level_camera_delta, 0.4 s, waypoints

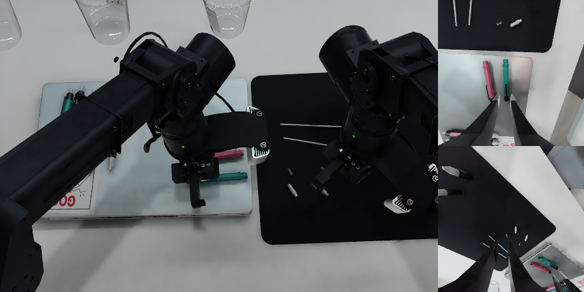R 165 765 342, 1 100 -1, -75 0 -66, 17. L -40 786 351, 16 99 -1, 8 -2 -100, 19. Camera 849, -2 90 44, 100 2 0

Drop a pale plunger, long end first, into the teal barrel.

R500500500500500500499 L534527503501501499500
